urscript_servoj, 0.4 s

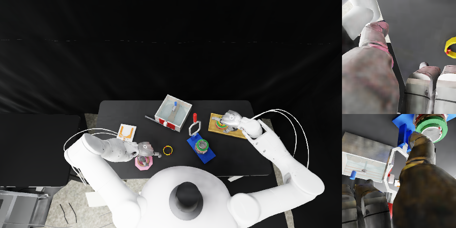R joints 90 -74 -3 100 -122 -1 25, 465 -243 236, 25 13 -96, -70 -65 -28, 85, tips -53 -54 197, -50 -152 196, -18 -80 94, 2 -80 88, 23 -81 82. L joints 124 -39 -81 109 -96 -34 13, 281 176 96, -21 -16 -97, 60 -80 0, 75, tips -51 59 197, -50 147 197, -17 77 97, 3 78 91, 24 78 85. Camera 8 50 1295, 45 1 -90, 0 -100 -1
servoj([1.5728, -1.2961, -0.0476, 1.7497, -2.1357, -0.0152, 0.4314]) # right
rq_move(25) # right
set_thumb([-0.053, -0.054, 0.197]) # right
set_index([-0.050, -0.152, 0.196]) # right
set_middle([-0.018, -0.080, 0.094]) # right
set_ring([0.002, -0.080, 0.088]) # right
set_little([0.023, -0.081, 0.082]) # right
servoj([2.1601, -0.6893, -1.4200, 1.8994, -1.6840, -0.5995, 0.2270]) # left
rq_move(53) # left
set_thumb([-0.051, 0.059, 0.197]) # left
set_index([-0.050, 0.147, 0.197]) # left
set_middle([-0.017, 0.077, 0.097]) # left
set_ring([0.003, 0.078, 0.091]) # left
set_little([0.024, 0.078, 0.085]) # left

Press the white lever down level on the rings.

servoj([1.8488, -0.9922, -0.3646, 1.4219, -2.1311, -0.3672, 0.2946]) # right
rq_move(21) # right
set_index([-0.049, -0.152, 0.196]) # right
rq_move(46) # left
set_thumb([-0.050, 0.060, 0.197]) # left
set_index([-0.049, 0.146, 0.198]) # left
